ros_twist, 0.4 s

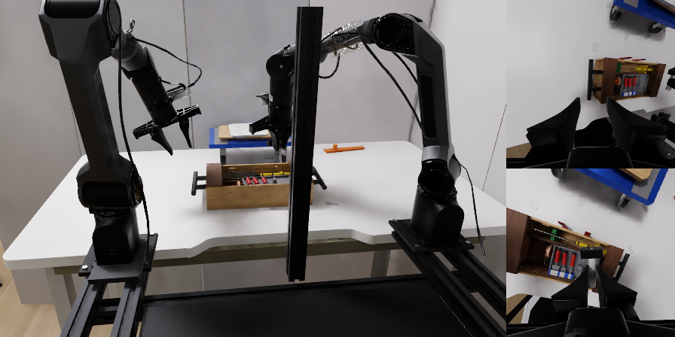R 290 -44 137, 22 -3 -98, 34 -94 10, 10. L 265 208 155, 14 -32 -94, 6 -94 33, 43. Camera -617 126 475, 91 -10 -40, -11 -99 0

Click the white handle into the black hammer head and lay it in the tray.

right_twist: {linear: {x: -0.050, y: -0.022, z: -0.047}, angular: {x: 0.11, y: 0.32, z: -0.53}}
right_gripper: {position: 0.000}
left_twist: {linear: {x: -0.063, y: 0.083, z: -0.035}, angular: {x: 0.42, y: -0.30, z: -0.35}}
left_gripper: {position: 0.044}
